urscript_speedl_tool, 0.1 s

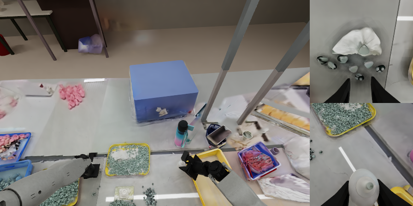R 135 844 273, -60 71 36, 51 0 86, 35. L -378 977 262, 0 100 0, 100 0 5, 28. Base. Camera 995, -1 76 64, 100 2 0

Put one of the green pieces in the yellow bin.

speedl(in_tool([-0.146, 0.201, -0.160, -0.36, 0.01, 0.37]), a=5) # right
rq_move(187) # right
speedl(in_tool([-0.020, 0.003, 0.012, 0.00, -0.05, 0.03]), a=5) # left
rq_move(177) # left
set_base([0.000, 0.000, 0.00])
